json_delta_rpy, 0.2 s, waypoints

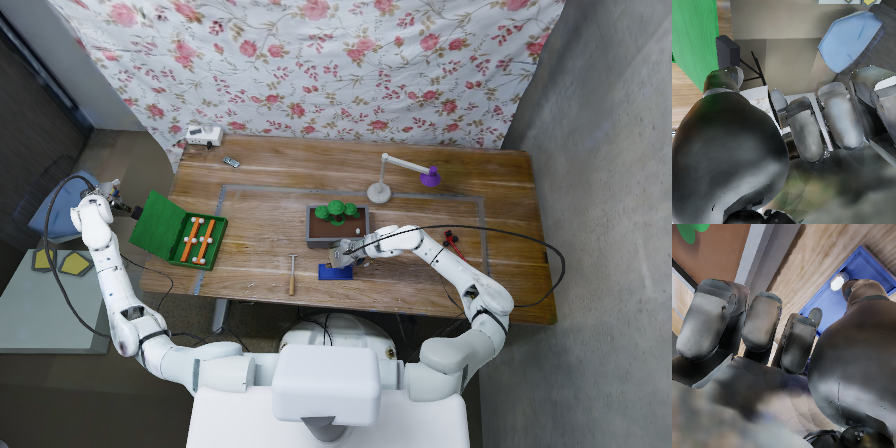R 438 -15 68, 5 -3 -100, -10 -99 2, 30, tips 31 -139 245, 30 -178 244, 29 -143 144, 51 -139 138, 63 -149 117. L 551 719 233, 0 0 -100, 65 76 0, 40, tips -46 145 230, -44 194 230, -14 157 133, 6 159 130, 24 168 117. Camera -83 -30 1392, 45 3 -89, 4 -100 -1

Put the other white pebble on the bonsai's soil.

{"right": {"position": {"x": -6.0, "y": 3.1, "z": -10.1}, "rotation": {"roll": -0.1, "pitch": 0.9, "yaw": 0.5}, "grip": 0.35, "thumb": {"thumb_x": 0.0, "thumb_y": -0.1, "thumb_z": -0.1}, "index": {"index_x": 0.0, "index_y": 0.2, "index_z": -0.1}}, "left": {"position": {"x": -0.1, "y": 0.0, "z": -0.2}, "rotation": {"roll": 0.0, "pitch": 0.1, "yaw": 0.0}, "grip": 0.45, "thumb": {"thumb_x": 0.2, "thumb_y": 0.3, "thumb_z": -0.1}, "index": {"index_x": 0.2, "index_y": -0.4, "index_z": -0.1}}}
